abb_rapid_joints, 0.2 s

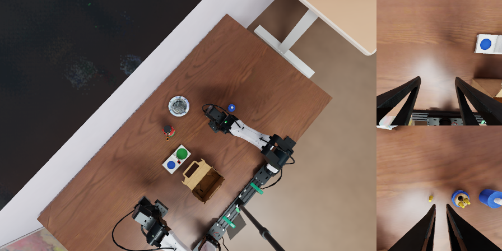R joints 4 107 69 -38 4 11, 385 -245 58, 24 -7 -97, -16 -99 3, 20. L joints 5 89 78 -64 1 6, 328 284 183, 25 1 -97, -1 -100 -1, 61. Camera 358 -5 1345, 10 -9 -99, -75 -66 -1
T_ROB_R: MoveAbsJ [3.8,107.3,68.8,-37.8,4.1,11.2], vmax, fine, tool0;
T_ROB_R: g_MoveTo 20.4;
T_ROB_L: MoveAbsJ [5.4,89.1,78.1,-64.3,1.2,6.4], vmax, fine, tool0;
T_ROB_L: g_MoveTo 61.4;

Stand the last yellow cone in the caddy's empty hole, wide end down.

T_ROB_R: MoveAbsJ [4.7,105.0,64.5,-32.0,0.2,2.1], vmax, fine, tool0;
T_ROB_R: g_MoveTo 20.3;
T_ROB_L: g_MoveTo 60.7;
